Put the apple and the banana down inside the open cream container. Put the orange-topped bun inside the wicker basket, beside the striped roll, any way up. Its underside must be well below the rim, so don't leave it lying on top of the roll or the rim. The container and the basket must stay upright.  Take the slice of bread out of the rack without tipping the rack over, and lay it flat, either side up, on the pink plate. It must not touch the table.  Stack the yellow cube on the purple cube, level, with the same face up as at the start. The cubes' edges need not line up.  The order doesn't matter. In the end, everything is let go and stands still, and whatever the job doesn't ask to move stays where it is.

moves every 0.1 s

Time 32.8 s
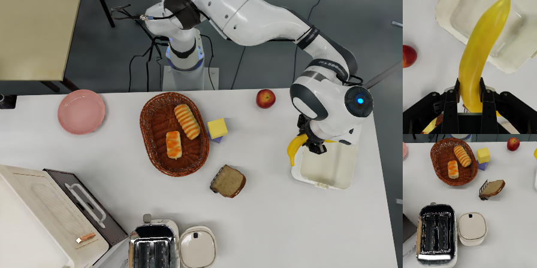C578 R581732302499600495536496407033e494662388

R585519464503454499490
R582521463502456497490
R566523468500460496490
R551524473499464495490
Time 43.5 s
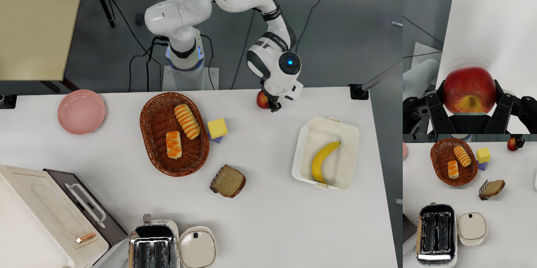C578 R563781353502600501531500405075e485652419

R495506498
R495506499
R495506499
R495506499
R495506499
R495506499
R495506499
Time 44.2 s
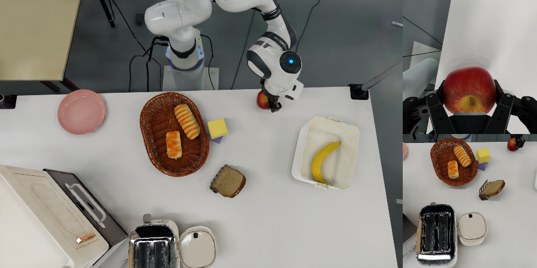C578 R563781353501600500531500405075e485652419

R495506499
R495506500
R495506500
R495506500
R495506500
R495499500
R495492500
R495472500
R495452499500501501490
R504427492500504501490
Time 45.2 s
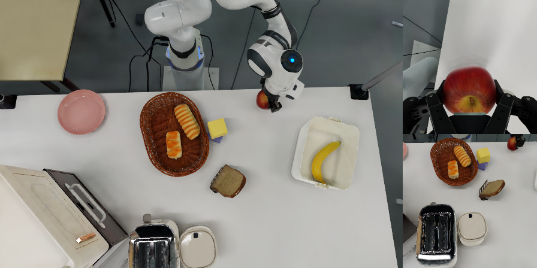C578 R562776352500600499530499405075e485652422

R513409486500507500490
R529410473501510499490
R540418461502512499490
R550437448503512500490
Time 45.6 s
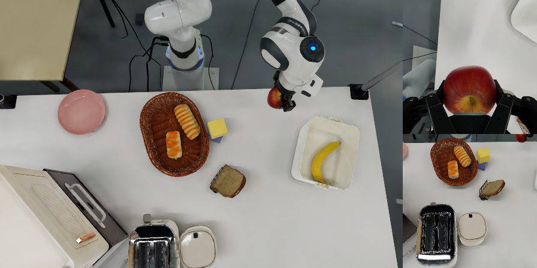C578 R569751343501600495521495402075e484652423

R558455437504512501490
R566470431506512500490
R571478427507511500490
R571483427507510500490
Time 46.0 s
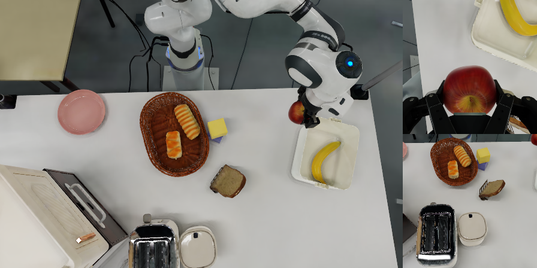C578 R586740324501600495510495401075e491657401

R571486429506510500490
R563495441506509500490
R554503451505508501490
R537510468504506502490
